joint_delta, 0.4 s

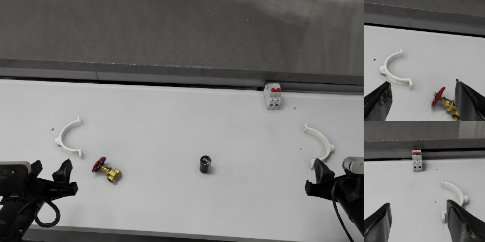R joints 2 15 -4 0 12 3, 196 -288 185, 94 6 -33, 4 -100 -5, 51. L joints -5 8 1 -2 15 -4, 183 297 166, 94 -3 -34, 0 -100 9, 63. Camera -151 9 716, 65 2 -76, 4 -100 0

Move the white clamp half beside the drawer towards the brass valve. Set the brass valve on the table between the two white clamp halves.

R407815266603605346494 L479682373433577411499
